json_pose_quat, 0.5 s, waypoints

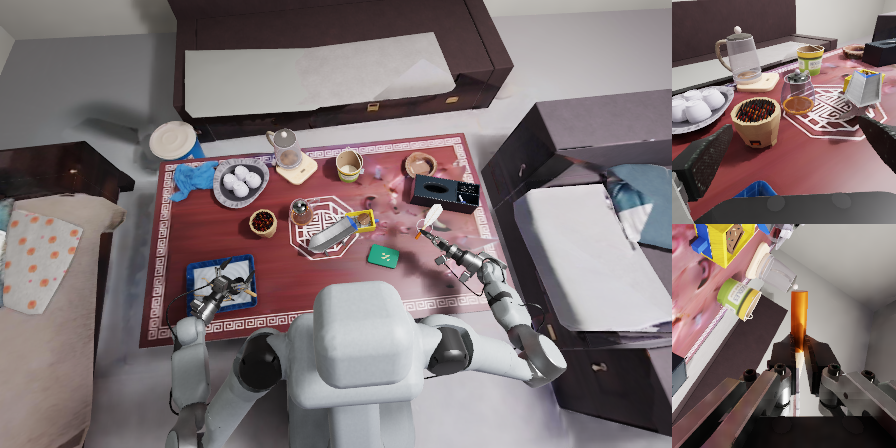R 422 -330 221, 68 74 -4, -35 38 86, 12. L 338 372 218, 82 -51 -26, -53 -85 0, 100. Camera 0 40 1411, 37 -2 -93, -7 -100 0
{"right": {"position": [0.422, -0.330, 0.221], "rotation": [0.414, 0.073, 0.719, 0.553], "gripper": 0.012}, "left": {"position": [0.338, 0.372, 0.218], "rotation": [0.167, 0.764, -0.220, 0.583], "gripper": 0.100}}

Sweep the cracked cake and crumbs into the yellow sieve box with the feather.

{"right": {"position": [0.471, -0.374, 0.175], "rotation": [0.535, -0.161, 0.741, 0.373], "gripper": 0.000}}
